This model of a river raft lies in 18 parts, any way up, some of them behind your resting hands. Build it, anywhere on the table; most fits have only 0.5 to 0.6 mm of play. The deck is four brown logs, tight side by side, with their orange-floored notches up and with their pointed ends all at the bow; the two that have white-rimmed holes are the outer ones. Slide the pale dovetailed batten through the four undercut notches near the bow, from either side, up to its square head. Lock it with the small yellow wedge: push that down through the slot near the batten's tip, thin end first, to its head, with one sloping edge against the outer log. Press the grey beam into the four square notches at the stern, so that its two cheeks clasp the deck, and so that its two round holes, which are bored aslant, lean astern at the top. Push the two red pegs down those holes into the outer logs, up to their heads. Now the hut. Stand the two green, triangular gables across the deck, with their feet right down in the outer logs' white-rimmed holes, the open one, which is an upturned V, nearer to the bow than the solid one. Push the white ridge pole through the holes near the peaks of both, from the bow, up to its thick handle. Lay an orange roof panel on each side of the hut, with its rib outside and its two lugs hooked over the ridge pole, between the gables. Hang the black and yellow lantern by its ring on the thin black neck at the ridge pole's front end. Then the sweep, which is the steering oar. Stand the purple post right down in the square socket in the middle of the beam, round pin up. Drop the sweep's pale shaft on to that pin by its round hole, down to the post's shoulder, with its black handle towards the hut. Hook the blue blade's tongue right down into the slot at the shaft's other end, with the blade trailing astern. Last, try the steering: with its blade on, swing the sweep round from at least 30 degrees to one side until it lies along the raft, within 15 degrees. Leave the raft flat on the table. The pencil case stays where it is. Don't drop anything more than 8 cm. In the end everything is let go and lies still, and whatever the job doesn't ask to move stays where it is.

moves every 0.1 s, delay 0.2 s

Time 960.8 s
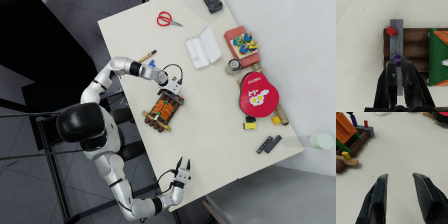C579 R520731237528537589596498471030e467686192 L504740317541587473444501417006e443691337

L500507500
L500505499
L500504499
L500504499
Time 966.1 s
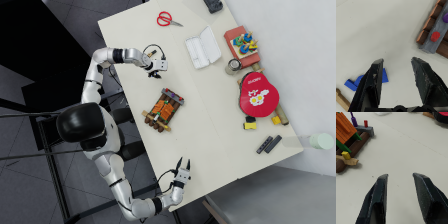C579 R520731237528537589596498471030e467686192 L488736346548587497493501400036e423689344

L484507536500485500500
L483507537500484500500
L482508538500484500500
L482509537500484500500
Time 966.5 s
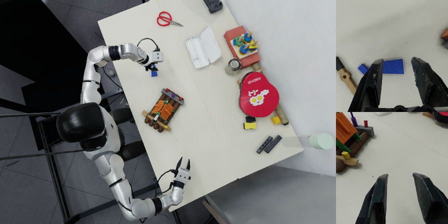C579 R520731237528537589596498471030e467686192 L483738358549587505510500401036e419689345

L483510537500483500500
L482512537500482500500
L482512533500484501500
L485512528500485501500
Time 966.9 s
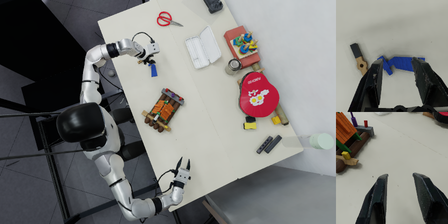C579 R520731237528537589596498471030e467686192 L477741371547587515530500404036e418690345

L487512524500486501500
L487513521500487501500
L488511518500489501500
L491510514500491501500
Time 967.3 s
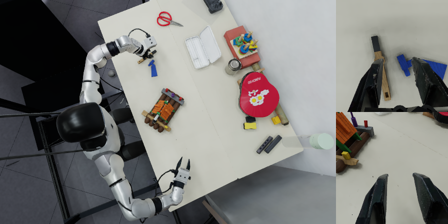C579 R520731237528537589596498471030e467686192 L474744379545587522545500410036e418691345

L493509511500492501500
L494509509500493501500
L494509509500493501500
L495509508500493501500e504509499
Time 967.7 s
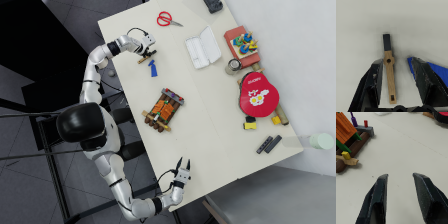C579 R520731237528537589596498471030e467686192 L473746383542587526552500415036e419693345

L494509508500493501500
L494506507500495502500
L494503507501497502500
L494503504
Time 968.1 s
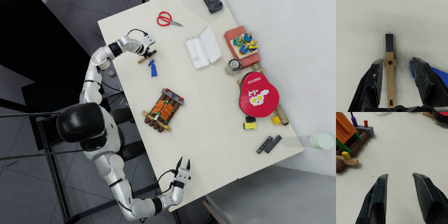C579 R520731237528537589596498471030e467686192 L473748384541587528558498419036e421695344

L495502503
L495502503
L495503503
L496502502
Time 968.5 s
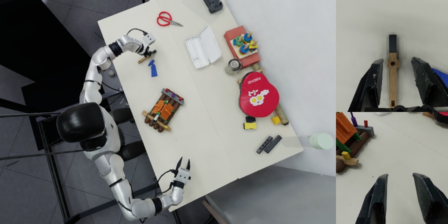C579 R520731237528537589596498471030e467686192 L472749385541587529559499419036e421695344

L496502501
L497502501
L498501501
hold
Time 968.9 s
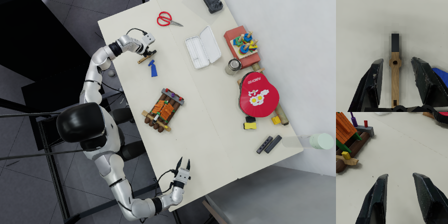C579 R520731237528537589596498471030e467686192 L471749385539587529559500419036e421695344

hold
hold
L503510503501500500495
L506521505501500500495
L506526506
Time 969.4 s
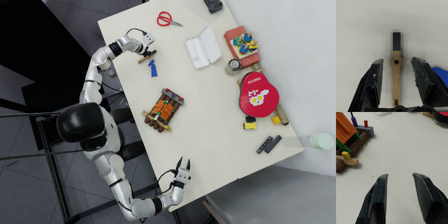C579 R520731237528537589596498471030e467686192 L472750385539587529559500419035e422696344

L504524506
L503517506
L502513504
L500507503500500501468
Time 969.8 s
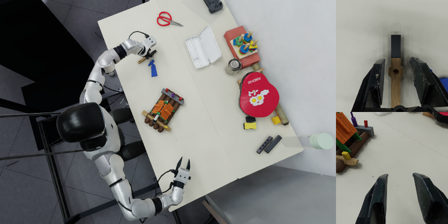C579 R520731237528537589596498471030e467686192 L474758387540587529559500419032e426700343

L500503501500500501468
L500501500500500501482
L500501499500501500488
L501501499500501500488
